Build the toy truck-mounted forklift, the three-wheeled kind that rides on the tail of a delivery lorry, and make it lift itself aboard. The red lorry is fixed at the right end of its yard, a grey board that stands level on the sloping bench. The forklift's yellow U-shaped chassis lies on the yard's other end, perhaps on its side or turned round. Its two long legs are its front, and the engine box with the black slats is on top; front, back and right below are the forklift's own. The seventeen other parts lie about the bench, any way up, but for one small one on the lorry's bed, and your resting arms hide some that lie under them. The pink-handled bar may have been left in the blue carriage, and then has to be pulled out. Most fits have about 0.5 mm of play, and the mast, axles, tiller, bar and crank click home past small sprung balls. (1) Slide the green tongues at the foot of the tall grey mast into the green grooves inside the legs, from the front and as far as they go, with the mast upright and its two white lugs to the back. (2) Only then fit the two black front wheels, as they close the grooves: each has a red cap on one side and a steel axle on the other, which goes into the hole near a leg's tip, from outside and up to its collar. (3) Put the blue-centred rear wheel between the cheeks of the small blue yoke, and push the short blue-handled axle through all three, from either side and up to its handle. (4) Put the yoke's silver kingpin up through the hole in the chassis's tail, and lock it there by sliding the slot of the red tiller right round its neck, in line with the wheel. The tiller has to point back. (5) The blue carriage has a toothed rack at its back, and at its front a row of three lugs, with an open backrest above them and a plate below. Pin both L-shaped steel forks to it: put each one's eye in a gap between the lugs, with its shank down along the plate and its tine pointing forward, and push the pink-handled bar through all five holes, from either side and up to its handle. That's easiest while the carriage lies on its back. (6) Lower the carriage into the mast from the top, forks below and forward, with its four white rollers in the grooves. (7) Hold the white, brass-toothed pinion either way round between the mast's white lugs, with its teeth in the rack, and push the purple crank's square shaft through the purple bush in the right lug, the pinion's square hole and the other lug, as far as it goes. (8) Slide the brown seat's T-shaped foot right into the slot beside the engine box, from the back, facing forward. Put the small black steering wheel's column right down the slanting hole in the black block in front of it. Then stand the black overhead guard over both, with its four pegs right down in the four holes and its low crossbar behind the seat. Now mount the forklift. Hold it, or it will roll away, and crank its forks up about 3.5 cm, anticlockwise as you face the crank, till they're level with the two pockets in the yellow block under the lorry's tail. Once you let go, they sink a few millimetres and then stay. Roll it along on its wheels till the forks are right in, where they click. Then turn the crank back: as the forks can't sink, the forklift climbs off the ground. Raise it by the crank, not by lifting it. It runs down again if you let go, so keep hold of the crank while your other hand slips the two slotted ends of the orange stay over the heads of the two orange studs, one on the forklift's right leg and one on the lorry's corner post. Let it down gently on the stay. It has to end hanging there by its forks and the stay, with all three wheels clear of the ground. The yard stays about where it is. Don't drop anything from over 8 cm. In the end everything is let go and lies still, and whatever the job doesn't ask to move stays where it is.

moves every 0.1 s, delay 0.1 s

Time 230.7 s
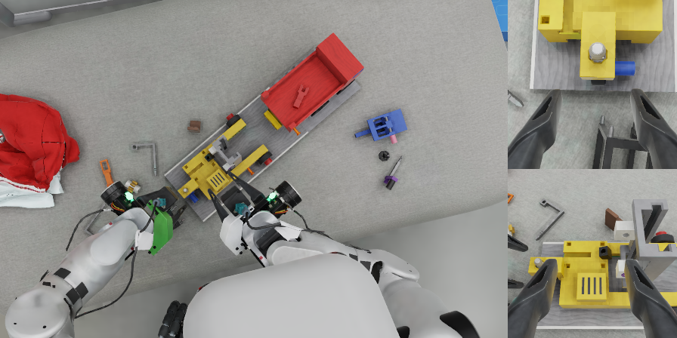C583 R489719271444550566576500565040e554712230 L469743264549575546566503425041e432683218

R499497500
hold
hold
hold
